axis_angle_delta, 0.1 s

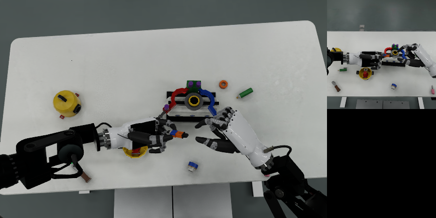R 312 -53 277, -9 100 -1, 75 7 66, 24, tips -42 127 187, -45 171 205, -49 122 151, -69 128 142, -89 134 133. L 312 3 265, -11 -86 50, 64 -45 -63, 17, tips 37 101 197, 41 155 210, 44 111 155, 65 115 148, 87 119 142. Camera 158 27 959, 30 0 -95, 0 -100 0

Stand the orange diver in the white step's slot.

right position: 0.1 -1.5 -0.2; rotation: -0.53 0.71 -0.47 2.1; gripper: 3.0; thumb: 0.0 0.1 0.0; index: 0.0 -0.1 0.0; middle: 0.0 0.0 0.0; ring: 0.0 0.0 0.0; little: 0.0 0.0 0.0
left rotation: -0.78 -0.58 0.25 0.1; gripper: 0.0; index: 0.0 0.0 0.0
